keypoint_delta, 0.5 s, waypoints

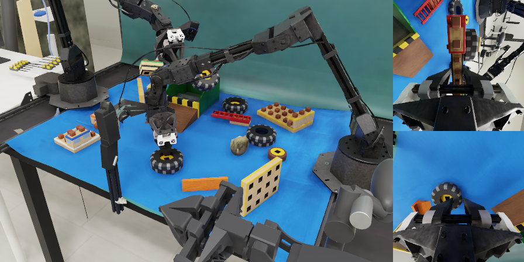R -86 512 770, 1 100 0, -22 0 98, 25. L -53 356 947, 39 64 -66, 33 -76 -55, 31. Camera 546, 0 51 86, 100 0 0

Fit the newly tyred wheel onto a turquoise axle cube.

R566333518432479623446462570 L500500500490524517510477483
